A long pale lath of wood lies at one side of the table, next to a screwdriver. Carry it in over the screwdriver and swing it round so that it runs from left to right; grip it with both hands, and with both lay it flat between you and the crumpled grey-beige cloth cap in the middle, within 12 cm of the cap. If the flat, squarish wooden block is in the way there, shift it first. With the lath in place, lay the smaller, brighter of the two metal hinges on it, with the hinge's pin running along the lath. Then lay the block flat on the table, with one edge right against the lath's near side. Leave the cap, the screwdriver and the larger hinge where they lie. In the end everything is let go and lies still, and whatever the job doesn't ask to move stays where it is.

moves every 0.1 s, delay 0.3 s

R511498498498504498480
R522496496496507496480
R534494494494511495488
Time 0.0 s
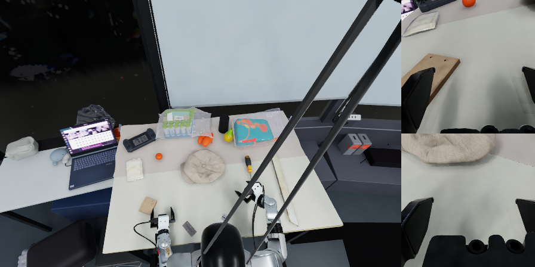C551 R550747357438538569575503566082e576728280 L446752330479519596596522517082e469736244

R539492494493513495500
R534492495493511496500
R535493495493512496500
R537495494492513496500
R537496494492513496500
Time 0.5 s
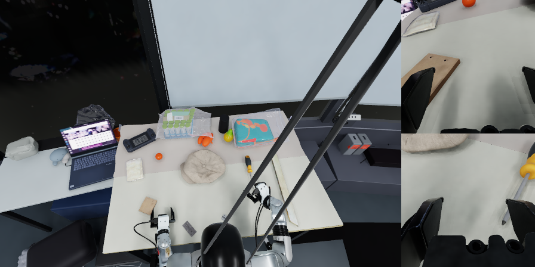C551 R563746354451549572584503555062e580725278 L446752330479519596596522517082e469736244

R539498493492513496500
R541499493491513496500
R540499493492513496500
R540501492491514497500
R542502492490515497500
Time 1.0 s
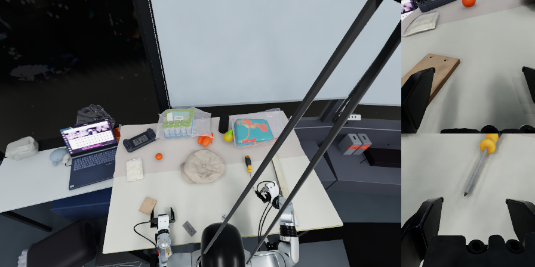C551 R578745352468561573592502539062e584721278 L446752330479519596596522517082e469736244

R541502493491514497500
R540504492491513498500
R537506492491512498500
R534505492491511498500
R529505493492509498500
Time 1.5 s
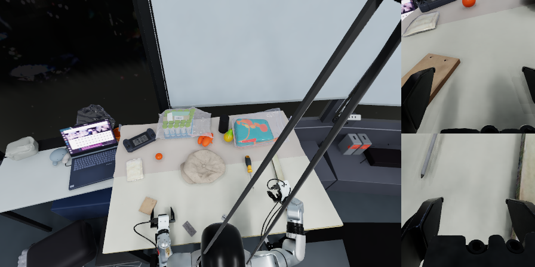C551 R594745350484571569598502521062e587716280 L446752330479519596596522517082e469736244

R519504494495506498500
R516504495496505499500
R514502496497504499500
R516502496496505499500
R515501497497504498500
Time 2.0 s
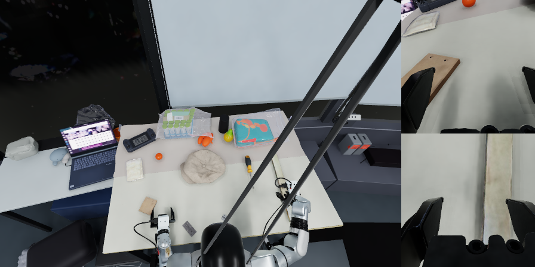C551 R603747348492577563599502510062e588712283 L446752330479519596596522517082e469736244

R514501497497504498500
R513501497498504498500
R513500497498504498500
R512499497498503498500
R509499497498502498500
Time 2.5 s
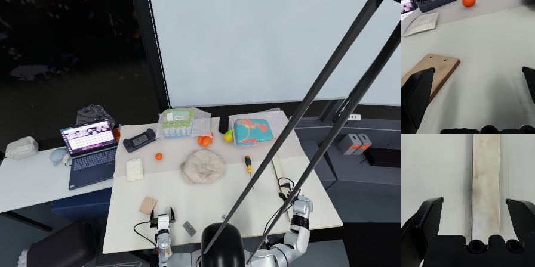C551 R607749348495580560600502505062e588710285 L446752330479519596596522517082e469736244

R506499498
R505498499
R505498499
R505498499
R503498499
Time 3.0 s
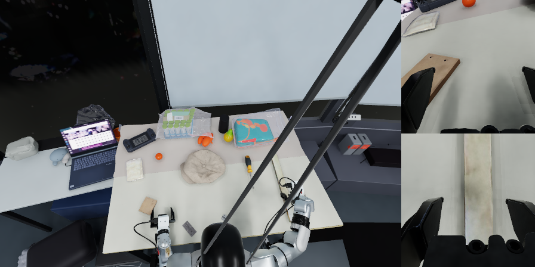C551 R609749347497581558600502503062e588709286 L446752330479519596596522517082e469736244

R502499500
R501499500
hold
hold
hold
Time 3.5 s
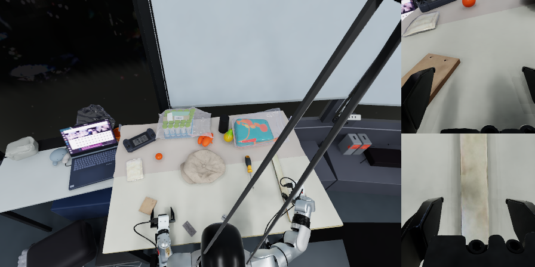C551 R610749347498581558600500502062e588709286 L446752330479519596596522517082e469736244

R500507500499499500500
R500515501498498500500
R500521501497498500500
R499524501497497501500
R500524500497497500500
R500524500497497500500
R500518499497498500500
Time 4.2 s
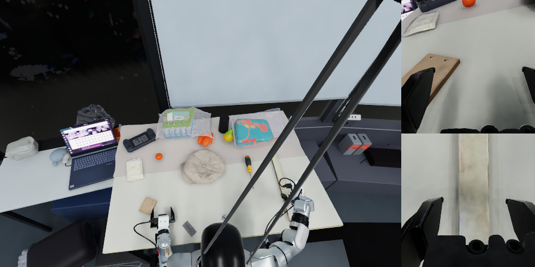C551 R611754348497582557600500504062e587709288 L446752330479519596596522517082e469736244

R500512498
R499507498498499500460
R497505500499499500460
R497503501500499500473
R497503500500499500485
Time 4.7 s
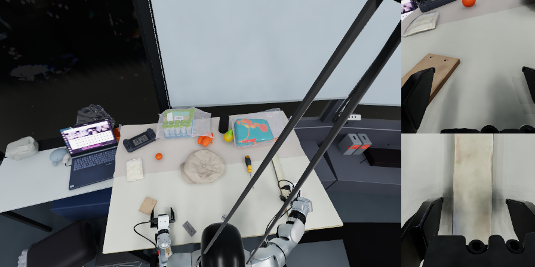C551 R612759347496584554600500506049e584709292 L446752330479519596596522517082e469736244

R497503501500499500485
R497503500499500500485
R497492500
R497481500
R498469501
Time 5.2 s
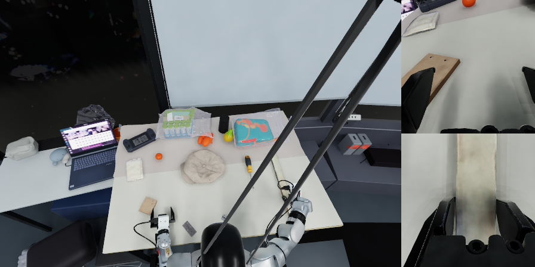C551 R611759347496584555600500507037e585709292 L446752330479519596596522517082e469736244

R500460503
R499471504503500501490
R499483503503500501490
R498492503502500502490
R500494503
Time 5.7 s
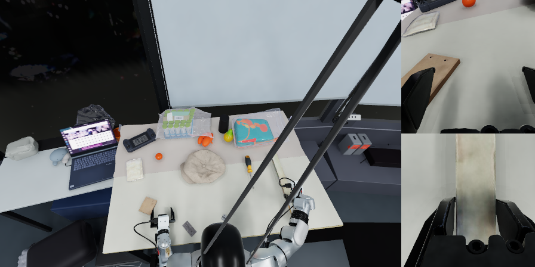C551 R611750347498585552600499507037e587707290 L446752330479519596596522517082e469736244

R501494503
R502495501
R501496502
R500496502
R500497502
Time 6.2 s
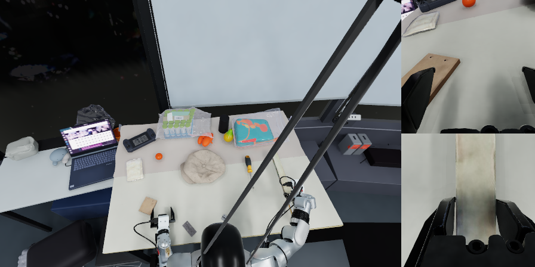C551 R611749347496585553600501506037e587706290 L446752330479519596596522517082e469736244

R500498501
hold
hold
hold
hold
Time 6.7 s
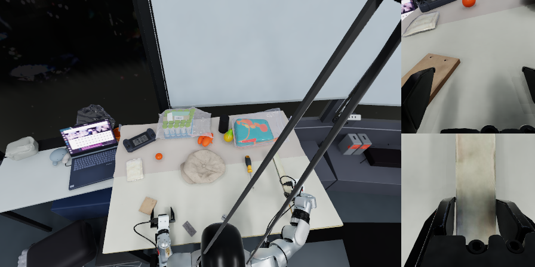C551 R611748348496584553600500507037e587706290 L446752330479519596596522517082e469736244

R492497500500496500490 L502497502498504499482
R484493500500491500490 L505494505496508498482
R471488501501485500490 L508488508494513497489
R463484503501482500490 L509485510493516497500
R457484503501480500490 L510484511491518497500
R456484503500480500490 L510485511490518497500
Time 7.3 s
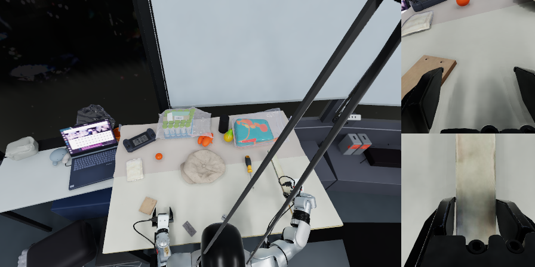C551 R607747347492584553599500515037e588706288 L448751332487524596597521508065e465735245

R469492500499486500490 L507489507493513497500
R469494500499485500490 L507490506493513498500
R465495500500483501490 L508487507492515499500
R472496500500486501490 L505488507494512500500
R470497501500485500490 L506489506493512499500
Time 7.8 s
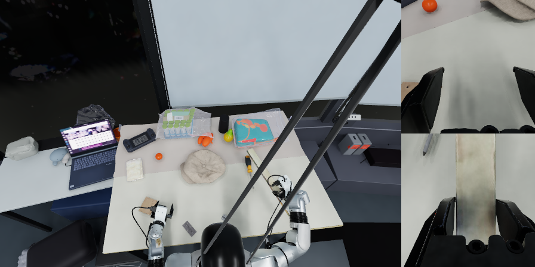C551 R592741348478584550592500540037e589706286 L452746336512536593597517481065e454732251

R465498501500483500490 L507488507492514499500
R471499501500486500490 L503489507494511500500
R469501500500485500490 L505492504493511500500
R465502501500483500490 L509491504492514501500
R470501501500486501490 L506491505494511502500
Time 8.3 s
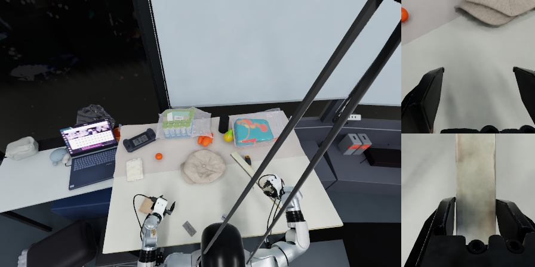C551 R578739347467584543579500561037e589705287 L456741339532545583590515458065e446727258

R469502501500485501490 L508494503493512501500
R466502501500483500490 L511494503492515501500
R471501501500486500490 L507493503494511502500
R471502500500486499490 L509495501493511502500
R467502501500484499490 L514495500493514503500
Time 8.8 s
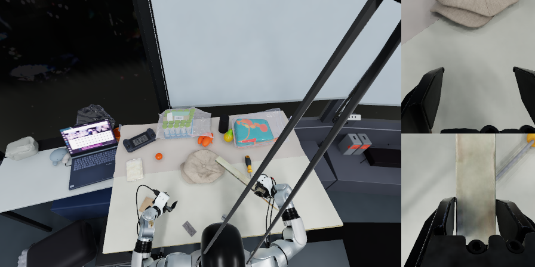C551 R565739347457583535564501577037e587706290 L461738341547555569578511438065e441721266

R471501501500486500490 L509493503495511503500
R470502500500485500490 L510496501494512503500
R467503500500484500490e491495513 L513494501494515504500
R472502501500486500490e493494512 L509493503496511504500
R471505499499486501490 L508497502496512505500
